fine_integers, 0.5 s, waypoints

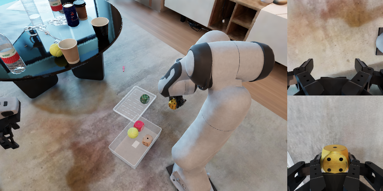R 362 -454 86, 0 0 -100, -96 -28 0, 46. L 326 322 306, -1 0 -100, -100 2 1, 85. Camera -200 -7 973, 60 -26 -76, -40 -92 0
36209,-45408,8601,-25071,18851,10,4625,32593,32197,30604,21953,-22354,-53,8494

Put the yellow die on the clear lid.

39622,-42514,10371,-28126,14150,61,606,32594,32197,30605,21953,-22354,-53,8493
